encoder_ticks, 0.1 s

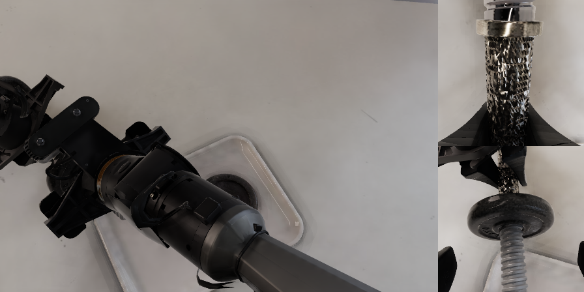R joints 48 120 -94 -2 27 3, 326 163 117, 38 51 -77, 80 -60 0, 99. L joints 2 109 -67 -33 44 -29, 392 256 52, 21 -34 -92, 79 -49 36, 23. Camera 92 -18 647, 48 5 -88, 11 -99 0
2594,3417,978,2023,2358,2082,99,2075,3293,1289,1671,2547,1714,23

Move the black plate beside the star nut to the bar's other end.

2595,3415,975,2029,2350,2078,100,2075,3293,1289,1671,2547,1714,0
